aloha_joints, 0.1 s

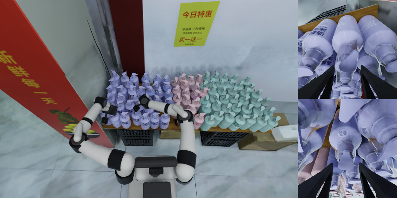R joints -87 8 -84 -78 -12 32 -79, 507 19 224, 20 -28 -94, 84 55 1, 47. L joints -71 63 -64 -92 -92 -66 -2, 444 300 225, 22 -7 -97, 29 96 -1, 48. Camera -126 30 1308, 53 -1 -85, -2 -100 0
[-1.247, 1.108, -1.121, -1.604, -1.598, -1.145, -0.035, 0.53, -1.515, 0.144, -1.457, -1.362, -0.203, 0.557, -1.380, 0.53]

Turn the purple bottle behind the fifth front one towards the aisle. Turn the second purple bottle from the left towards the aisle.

[-1.203, 1.099, -1.137, -1.604, -1.629, -1.105, -0.043, 0.54, -1.470, 0.123, -1.478, -1.340, -0.219, 0.569, -1.351, 0.54]
